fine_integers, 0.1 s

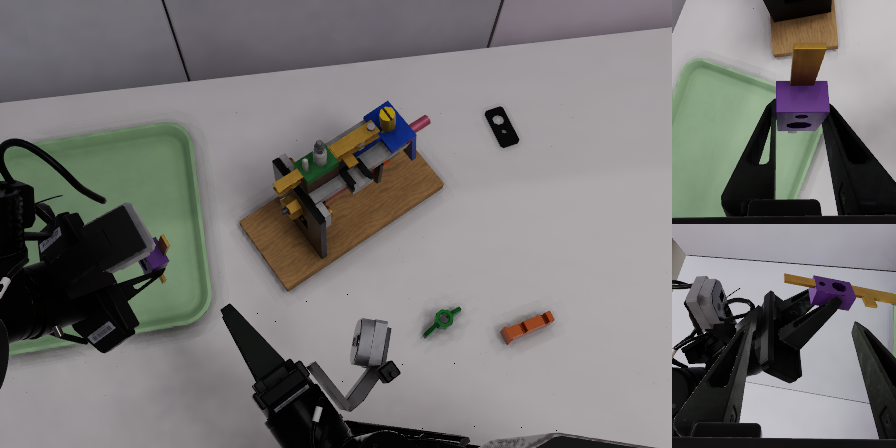R 250 118 226, 86 48 19, 16 9 -98, 61. L 324 195 210, 43 -58 -69, -89 -39 -22, 26. Camera 71 47 912, 36 -5 -93, -14 -99 0
24961,11830,22584,-12411,7270,-8786,6145,32389,19466,20997,21791,-15786,10894,2578

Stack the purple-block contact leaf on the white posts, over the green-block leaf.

24981,11961,22662,-12350,7335,-8770,6170,31408,17605,22328,21270,-14940,11890,0
